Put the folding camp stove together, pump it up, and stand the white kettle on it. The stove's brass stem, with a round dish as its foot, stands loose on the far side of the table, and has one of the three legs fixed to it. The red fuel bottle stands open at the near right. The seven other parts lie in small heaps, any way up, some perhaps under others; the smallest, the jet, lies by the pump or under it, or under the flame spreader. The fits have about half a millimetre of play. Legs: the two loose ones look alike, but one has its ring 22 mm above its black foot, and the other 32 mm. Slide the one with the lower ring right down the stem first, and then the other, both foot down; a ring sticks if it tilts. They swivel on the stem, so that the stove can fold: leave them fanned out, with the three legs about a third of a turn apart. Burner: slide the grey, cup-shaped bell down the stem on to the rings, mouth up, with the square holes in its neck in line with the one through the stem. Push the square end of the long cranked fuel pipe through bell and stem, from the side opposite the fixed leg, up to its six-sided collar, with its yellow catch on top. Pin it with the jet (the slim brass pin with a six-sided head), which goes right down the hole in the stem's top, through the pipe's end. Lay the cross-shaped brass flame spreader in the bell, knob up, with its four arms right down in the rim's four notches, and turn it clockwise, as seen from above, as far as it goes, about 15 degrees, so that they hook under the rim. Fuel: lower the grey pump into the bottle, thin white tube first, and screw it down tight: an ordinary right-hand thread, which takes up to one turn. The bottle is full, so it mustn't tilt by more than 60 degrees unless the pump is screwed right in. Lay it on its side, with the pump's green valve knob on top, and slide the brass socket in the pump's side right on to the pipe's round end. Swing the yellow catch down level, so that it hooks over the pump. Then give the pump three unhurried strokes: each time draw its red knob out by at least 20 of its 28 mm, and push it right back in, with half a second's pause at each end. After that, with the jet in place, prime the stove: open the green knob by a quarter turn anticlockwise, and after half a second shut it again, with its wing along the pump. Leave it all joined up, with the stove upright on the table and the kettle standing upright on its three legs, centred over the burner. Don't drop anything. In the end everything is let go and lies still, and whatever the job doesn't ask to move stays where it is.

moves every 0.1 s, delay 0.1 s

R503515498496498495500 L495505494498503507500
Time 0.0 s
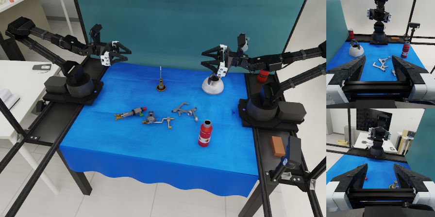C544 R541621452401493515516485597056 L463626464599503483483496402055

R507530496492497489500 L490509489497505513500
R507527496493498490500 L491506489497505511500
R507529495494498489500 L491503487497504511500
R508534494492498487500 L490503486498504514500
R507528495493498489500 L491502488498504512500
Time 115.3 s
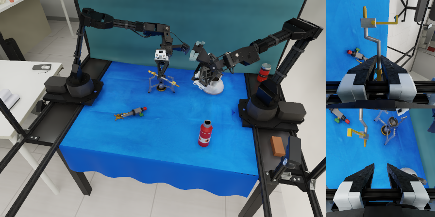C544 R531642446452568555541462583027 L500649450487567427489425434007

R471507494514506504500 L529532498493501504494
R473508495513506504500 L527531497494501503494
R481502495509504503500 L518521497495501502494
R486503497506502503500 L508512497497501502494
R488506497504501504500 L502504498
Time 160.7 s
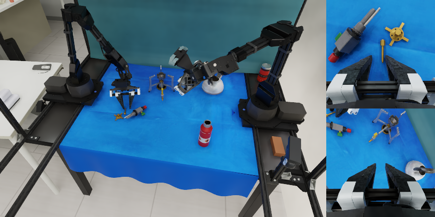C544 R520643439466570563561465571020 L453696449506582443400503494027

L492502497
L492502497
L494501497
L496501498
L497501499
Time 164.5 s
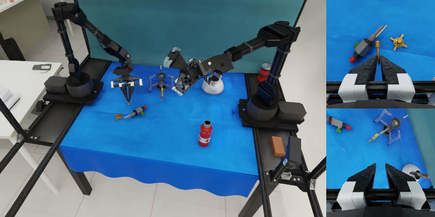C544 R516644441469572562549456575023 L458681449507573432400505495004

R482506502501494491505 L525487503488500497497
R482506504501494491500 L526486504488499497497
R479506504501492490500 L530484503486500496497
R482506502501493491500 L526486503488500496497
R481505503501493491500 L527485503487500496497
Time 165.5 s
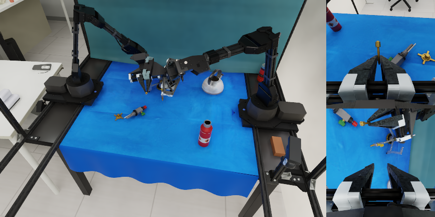C544 R501648444479577560513441580028 L482667451514542410401514491004

R488502501500496495500 L516490503492500497497
R490502501500497496500 L513491502493500497497
R490501501500497496500 L513492503493500497497
R491501501500497496500 L513493503494500497497
R492501500500498497500 L511493503495499497497
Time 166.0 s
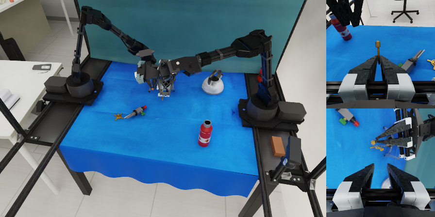C544 R497650445482578560502439580028 L489664452515531406402516489004

R493500500500498498500 L509494503495499498497
R493500500500498498500 L508494502495500498497
R494500501500498498500 L508494502496500498497
R494500500499498498500 L508494502496500497497
R495501501 L506495502497499498497
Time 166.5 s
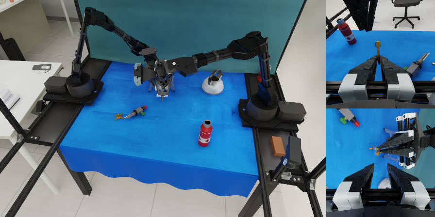C544 R495650445483578560495439579028 L492662452516525404402517488004

R496500500 L503497502
R497499500 L502498502
R498498498 L501498502
R498498498 L501499502
R498498499 L501498502
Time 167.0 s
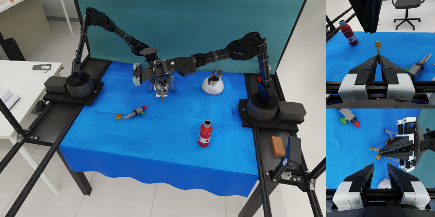C544 R494650446483579559495439579028 L493661452516524404402518488004

hold
hold
hold
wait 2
R498505502502500500500
R496510504504499500500
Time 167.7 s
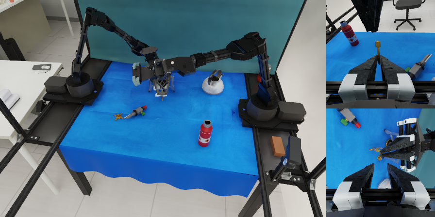C544 R494651445483579559495439579028 L493661452517523404402518487004

R497508504504499500500
R498509506503500500500
R500511505503500499500
R500510506
R501509506
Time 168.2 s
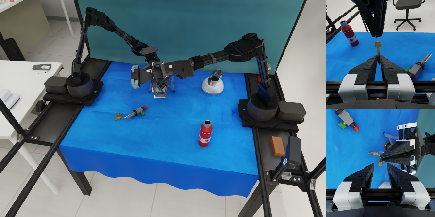C544 R492653447481576562495436577028 L493661453517523404402518487004

R501509507
R501509507
R501510507
R502508505
R503505503
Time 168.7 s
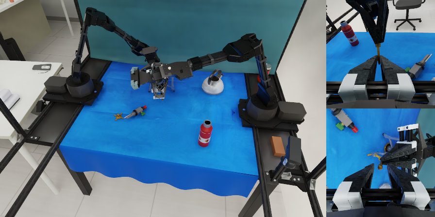C544 R491656449481576562495436577028 L493661453517523404402518487004

R503504502
R503503502
R503504502
R503503501
R502502501
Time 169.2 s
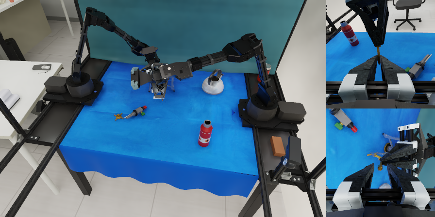C544 R491657449482576563495436576028 L493661453517523404402518487004

R502501501
hold
hold
R500499499500500501472
R500499500500500501472
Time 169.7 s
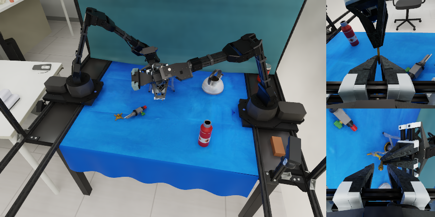C544 R492657450483576563495436576015 L493661453517523404402518487004

R500499500500500500485
R500499499500500500491
R500499499500500500491
R500498499500500500491
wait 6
L500500499500501500515
L500501499500501500515
L499499505500501500512
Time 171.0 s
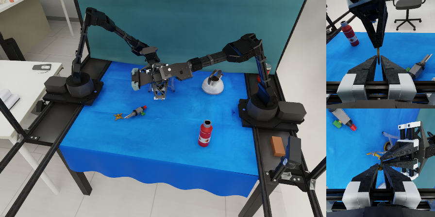C544 R492657450483576563495435576009 L493661453517523404403518487016

R499500498 L499498511
L498497517
R499500498 L498497520
R498501499 L497497519
R499500499 L498497516
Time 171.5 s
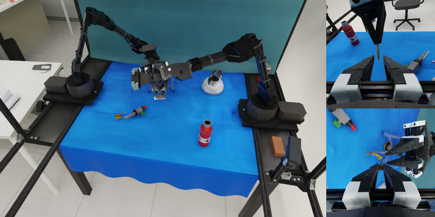C544 R492657450483576563495435576009 L492660458516523404403519488018

L498498513
L499498511
L499498510
L499498510
L499498510
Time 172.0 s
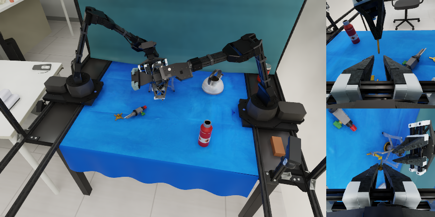C544 R492657450483576563495435576009 L491659462516523404402519488018

L500499508
L500499506
L500499503
L500500502
L500500503
L501500503
hold
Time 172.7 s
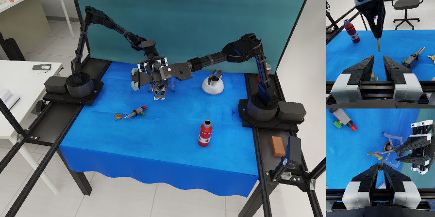C544 R492657450483576563495435576009 L491658464516523404402519488018

hold
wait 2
R501493513495501501491 L487493504499495501500
R503486526491502501491 L476487510499489501500
R504482533490503502491 L472485512498488501500
R504477543486506504491 L473487515498485499500
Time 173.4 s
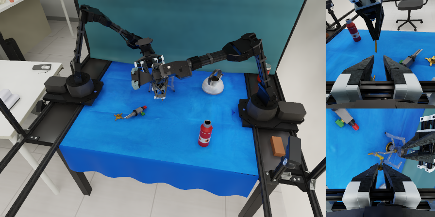C544 R492657454484580558494441580009 L485655468525522406404517479018

R504480543483506504491 L473490516498482499500
R503483530487504504491 L481494511499486499500
R504486532486505505491 L484496513500485498500
R504488533483504505491 L483497514500483498500
R504489540480505505491 L481498519500480498500
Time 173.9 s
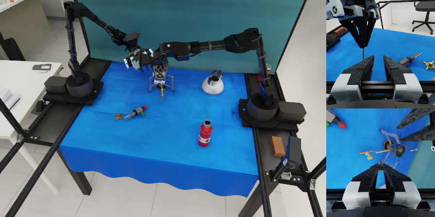C544 R493655467486591539499461592009 L477651474547521414412519457018

R505491547480507505492 L482499521500478498500
R506497546480507504491 L483502519500479498500
R504503541480506504491 L485504519500479499500
R502506528486504502492 L489505512500486500500
R502510526487503502491 L491507511500488500500
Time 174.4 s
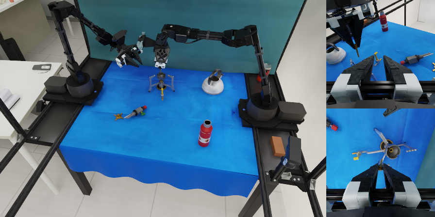C544 R496655486485598515510487599009 L471650483571520432429522433018

R501516526486503502492 L491508512500487500500
R503517527486503502492 L491508514500486500500
R504524528490504502491 L491510515500485501500
R503530522493502502491 L491513517500484502500
R500530514495501502492 L492514514499486503500
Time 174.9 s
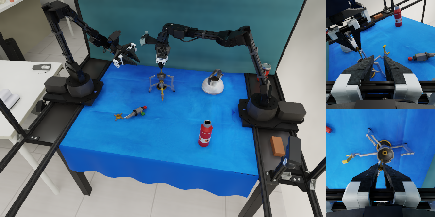C544 R496664496483599501514502599009 L468652490583520449445524420018

R501520506496500501491 L493521519498485504500
R502509504 L493528524496483506500
R503503502 L496537525494484508500
R503503502 L499541520492488509500
R503502502 L501540515491492509500
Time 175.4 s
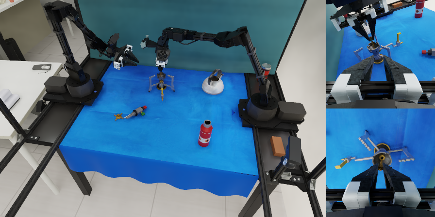C544 R496668497482598499513504599009 L466662501591524467463518409018

R503502501 L500529509494495507500
R503501503 L502524506495498505500
R502499503 L503523504496500505500
L503523503496500504500
L503520501496501504500
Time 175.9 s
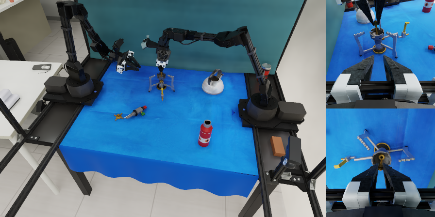C544 R497669498482598497513505599009 L468671505591529470466508406018

L503518499496501503500
R499498499 L502515498497501503500
L502513498498501503500
L501513497497502503500
L501513496497502503500
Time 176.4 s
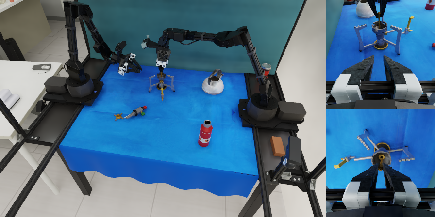C544 R497669497482598497513505599009 L469676507590530469467504406018

L501512496498502502500
L500510495498501502500
L500508494
L500505494
L499505493
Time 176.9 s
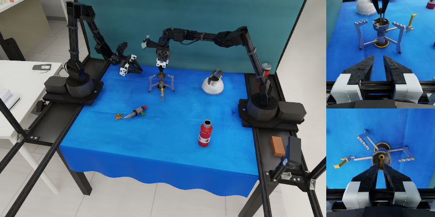C544 R497669497482598497513505599009 L469678508590531469467502406018

L499505493
L499505493
L499504494
L499503496
L498502497
L499501499
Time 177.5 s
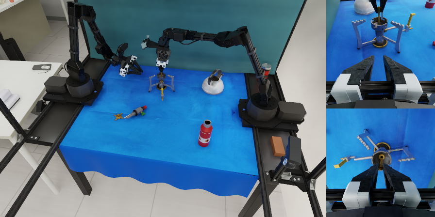C544 R497669497483598497513505599009 L470679507589531468466502406018

L498502499
L499501499
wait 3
R499503499500500502492
R498506500500500503492
R500508499
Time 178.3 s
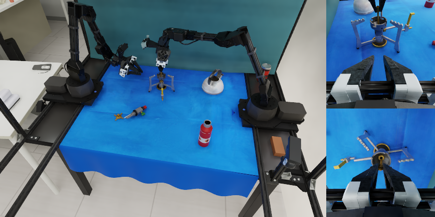C544 R496670498480598498513505599009 L469679506589531468466501406018

R502504499
R503502499
R503502498
R503501498
R503501499
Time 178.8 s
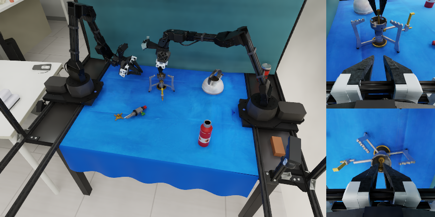C544 R496671498480598497513505599009 L469679506589531468466501406018

hold
hold
hold
hold
hold
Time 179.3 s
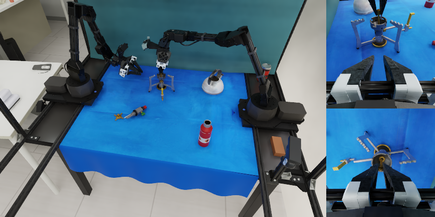C544 R496671497480598497513506599009 L469679506589531468466501406018

hold
R500499500499500499492
R500498500497500497492
R499499501498500498492
R498503501
R498508502
R498508501
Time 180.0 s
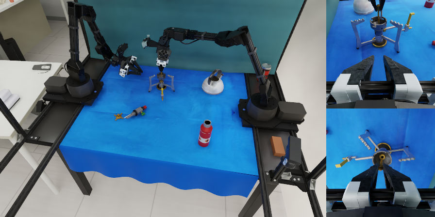C544 R497669497481598496513507599009 L469679506589531468465501406018

R498508501
R498506501
R499504501
R500503500
hold
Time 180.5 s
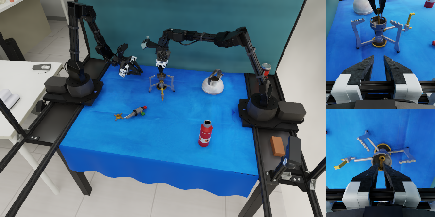C544 R496670497482598495513507599009 L469679506589531468465501406018

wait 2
R501502500
R500504500499500499492
R501506500
R501505500
R500504499500500499492
R501504499
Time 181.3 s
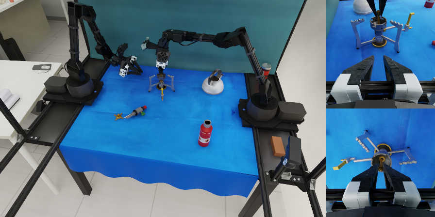C544 R496672498482598494514508599009 L469679506589531468465501406018

R501505499
R501505499499500498492
R501508499
R500508500
R500505499
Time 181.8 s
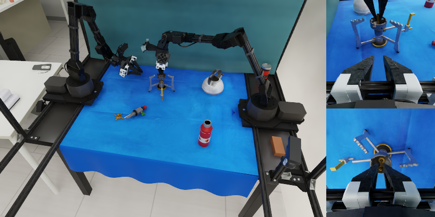C544 R496675498484599493514509599009 L469679506589531468465501406018

R500506499501500501492
R500507499
R500506499
R500504499
R501506498
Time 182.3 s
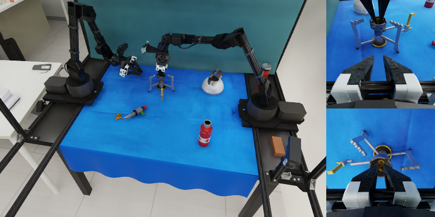C544 R496677498483598494514508599009 L469679506589531468465501406018

R501506499
R501505499
R501504499
R501504498
R502504498
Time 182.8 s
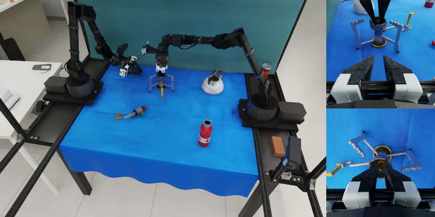C544 R496678498483598494515508599009 L469679506589531468465501406018

R501503498
R501502498
R501502499
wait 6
R500499500500500500514
R501500500500500500505
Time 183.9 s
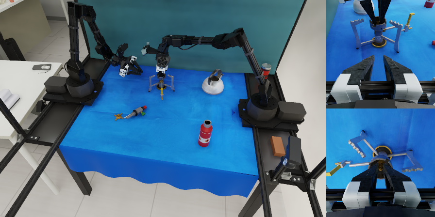C544 R496679498483598494514508599011 L469679506589531468465501406018

hold
hold
hold
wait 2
R500494500
R501489500
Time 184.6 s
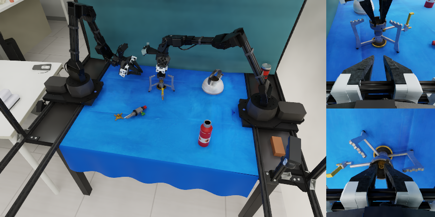C544 R496679498483598494514509599014 L469679506589531468466501406018

R499483500
R498478501
R496478501
R496483502501500503500
R496485502501501503500
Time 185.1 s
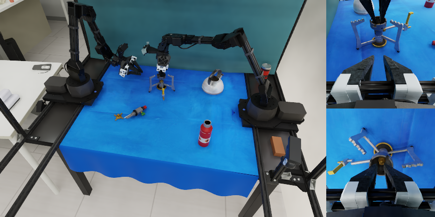C544 R498678497486599493514509599013 L469679506589531468466501406018

R495486502501501503500
R495485502501501503500
R495485502502500504500
R496488501501501503500
R497492500
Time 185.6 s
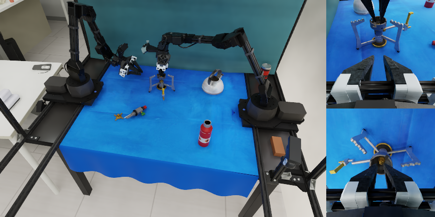C544 R497675498484599494514508599013 L469679506589531468466501406018

R499496500
R499498500
hold
hold
hold
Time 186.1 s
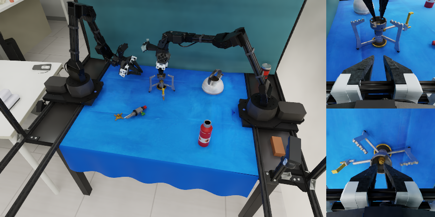C544 R496674498483598494514508599013 L469679506589531468466501406018

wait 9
R500492500 L495500486504507503500
R500483500 L490501473508513506500
R505478496501501505500 L487501463510518507507
R510476492501504510500 L486501460511519507507
R513483489501507515500 L485501459511519508500
R515492489501509517500 L485501459512519508500
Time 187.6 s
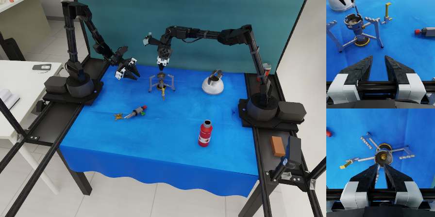C544 R498664495471596497517509598013 L464680492576545453444508417025

R511500493500507511500 L490500473508513505500
R511504493500507511500 L490501473508512505508
R513506492501509513500 L487502469509514506508
R510506493501507510500 L491501475507512504505
R510507494501508510500 L490502473507512505500
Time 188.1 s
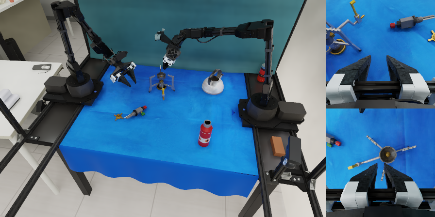C544 R501660493450587504526510596013 L459681478560557444427512433032

R511509492501509512500 L488501471509513506500
R509508493501507509500 L491501475507512504500
R510509493502508510500 L490502473508513504500
R512512490503509512500 L488502470509514506500
R508511490503507509500 L491501475507511504500
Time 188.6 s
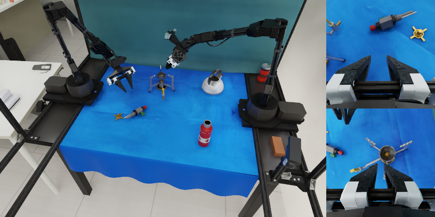C544 R505659492435575516537513592013 L454682466544568442415511448032

R509512488503507509500 L491501474508513504500
R511514486504508510500 L490501471509514505500
R509514488503506507500 L493500476508512504500
R510515488505507508500 L495499475508513503500
R513517487506510510500 L496499473510514504500
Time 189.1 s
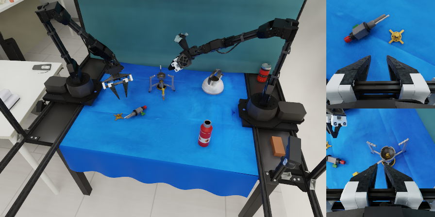C544 R508659489426561529546514588013 L448683454527577442406507466032

R509516489504507507500 L498498477507512501500
R511519487506507506500 L498498476508513501500
R515521487508509507500 L497498473509513503500
R518525484512511508500 L496503469510516503500
R518527482513510507500 L496509472508515503500
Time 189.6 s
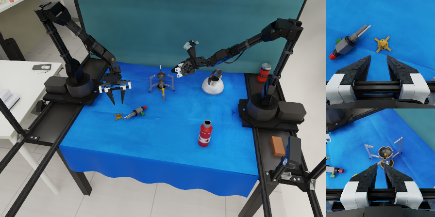C544 R513660485422541547557514581013 L443684441508586449401501487032

R514528487509507502500 L502508484505509501500
R512532489507504497500 L506503492502504499500
R511535492505503494500 L508499497
R511536492505502493500 L509498498
R509533490504500493500 L508498498
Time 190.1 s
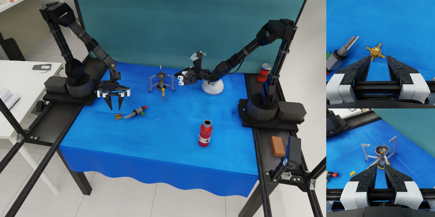C544 R517664482425530559564509577013 L441686438501588452400499496032

R508531492503500492500 L509497498
R508529492503500493500 L506498498
R508529491503499493500 L503499499
R508529492503499493500
R508528492503499493500
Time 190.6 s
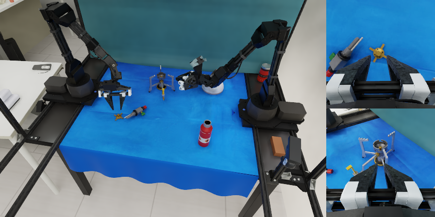C544 R518668481427528562565505575013 L443686437503588452400501495032

R508526493502499493500
R506523493501498493500
R506520494500498494500
R505520494500498494500
R505520495500498494500
R505521495500498494500
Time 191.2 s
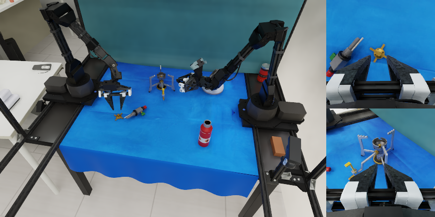C544 R519671480427529562566502575013 L444686437503588452400501495032

R504515495500499495500
R502508497
R501504498
R501502500
hold
